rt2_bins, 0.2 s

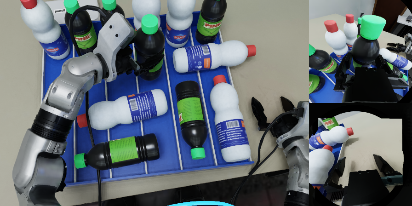R 345 -279 28, 95 15 -26, 8 -96 -25, 83. L 424 21 179, 53 -79 -30, -83 -56 1, 63. Camera 103 27 675, 36 -2 -93, -5 -100 0

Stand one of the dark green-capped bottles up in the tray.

0 128 128 128 128 128 128 0 127 125 118 125 127 128 185
